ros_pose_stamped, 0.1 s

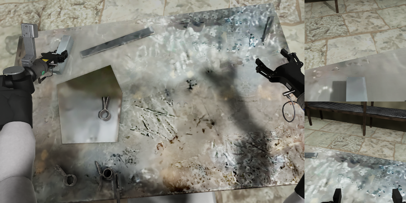R 464 -322 236, 93 27 -26, 28 -96 -1, 70. L 703 392 43, 77 -18 -61, -23 -97 -2, 34. Camera 134 -9 820, 37 5 -93, -7 -99 -8
right_pose: {position: {x: 0.4645, y: -0.3224, z: 0.2357}, orientation: {x: -0.786, y: -0.110, z: -0.602, w: 0.089}}
right_gripper: {position: 0.0704}
left_pose: {position: {x: 0.7035, y: 0.3916, z: 0.0435}, orientation: {x: 0.890, y: -0.109, z: 0.441, w: 0.046}}
left_gripper: {position: 0.0339}

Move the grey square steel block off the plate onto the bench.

left_pose: {position: {x: 0.7004, y: 0.3935, z: 0.0314}, orientation: {x: 0.894, y: -0.102, z: 0.433, w: 0.048}}
left_gripper: {position: 0.0000}
